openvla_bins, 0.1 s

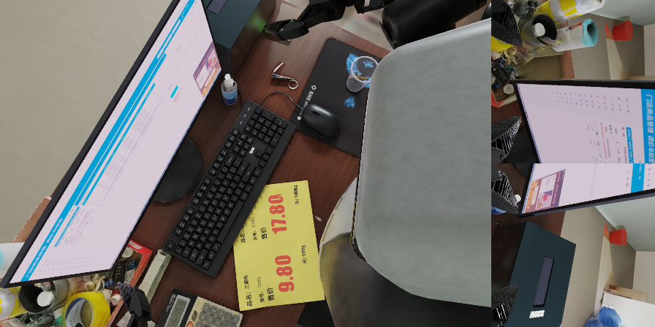R 44 -323 712, -80 -8 59, 23 -96 19, 92. L -266 248 618, -56 -46 69, 70 -70 11, 92. Camera 889, 0 -19 -98

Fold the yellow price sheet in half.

128 128 128 128 128 128 255 134 124 131 127 128 134 255
